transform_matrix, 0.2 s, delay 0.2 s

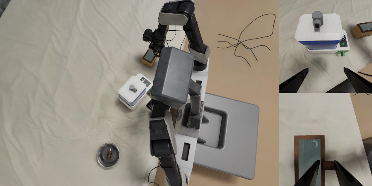R 238 -368 84, 1 0 -100, -96 28 -1, 31. L 198 -27 176, 30 -15 -94, -44 -90 0, 80. Camera 207 206 1051, 7 -28 -96, -97 -26 0
right matrix: -0.278 -0.961 0.010 0.238 -0.961 0.278 -0.002 -0.368 -0.001 -0.010 -1.000 0.084; gripper: 0.031
left matrix: 0.848 -0.438 0.299 0.198 -0.412 -0.899 -0.148 -0.027 0.334 0.002 -0.943 0.176; gripper: 0.080

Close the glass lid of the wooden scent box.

right gripper: 0.046
